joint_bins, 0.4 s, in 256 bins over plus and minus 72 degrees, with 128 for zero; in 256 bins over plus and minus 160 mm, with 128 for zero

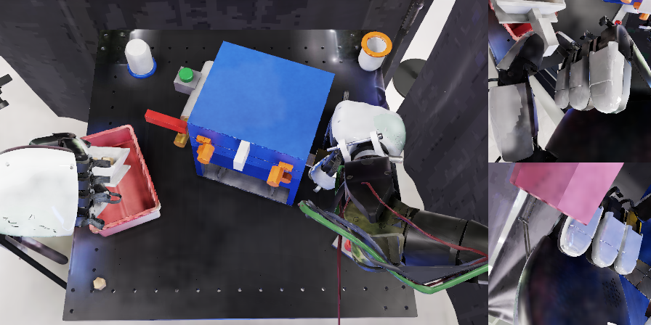R joints -28 -65 46 97 65 -124, 445 -134 54, 24 56 -79, -92 39 0, 23, tips 33 93 70, 33 45 76, 25 75 6, 39 75 -6, 52 74 -22. L joints 20 -31 54 100 -59 26, 366 187 158, 26 -11 -96, -3 -99 10, 11, tips 24 -85 65, 22 -47 69, 23 -72 9, 39 -70 -3, 56 -67 -12. Camera 149 -8 721, 40 -1 -92, 0 -100 1

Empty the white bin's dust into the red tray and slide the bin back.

128 128 128 128 128 128 0 128 128 128 128 128 128 128 128 128 128 128 128 128 128 128 107 117 136 152 130 74 0 128 128 128 128 128 128 128 128 128 128 128 128 128 128 128
